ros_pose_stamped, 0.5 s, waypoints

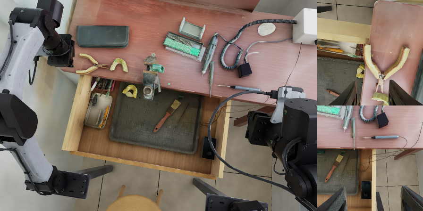R 273 -256 298, 54 4 -84, 2 -100 -3, 55. L 414 326 102, -1 -4 -100, 99 15 -2, 35. Camera 146 -20 871, 20 3 -98, 15 -99 0
right_pose: {position: {x: 0.2729, y: -0.2556, z: 0.2985}, orientation: {x: -0.959, y: -0.004, z: -0.284, w: 0.019}}
right_gripper: {position: 0.0551}
left_pose: {position: {x: 0.4141, y: 0.3259, z: 0.1021}, orientation: {x: 0.653, y: 0.757, z: -0.017, w: 0.007}}
left_gripper: {position: 0.0352}

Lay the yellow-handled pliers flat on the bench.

finished: true
